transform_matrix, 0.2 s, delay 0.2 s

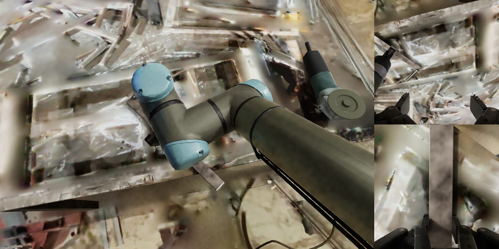R 491 130 18, -1 0 -100, -74 68 1, 34. L 375 361 420, 48 1 -88, 2 100 2, 88. Camera 282 57 670, 35 2 -93, 3 -100 -1
right matrix: -0.677 -0.736 -0.007 0.491 -0.736 0.677 0.001 0.130 0.004 0.006 -1.000 0.018; gripper: 0.034
left matrix: -0.877 0.022 0.480 0.375 0.028 1.000 0.006 0.361 -0.480 0.019 -0.877 0.420; gripper: 0.088

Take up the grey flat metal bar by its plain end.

right matrix: -0.860 -0.510 0.004 0.489 -0.510 0.860 0.001 0.098 -0.004 -0.001 -1.000 0.018; gripper: 0.000
